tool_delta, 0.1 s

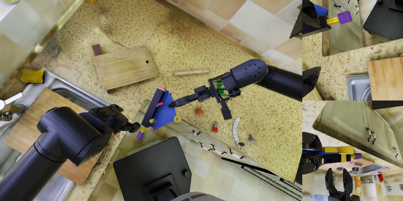R 183 650 108, -84 46 -29, -46 -88 -9, 6. L 6 669 60, 41 90 17, -73 21 65, 83. Camera 799, 14 97 19, 99 -14 0

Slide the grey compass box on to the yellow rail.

R499501504500501499494 L511507499497507504501
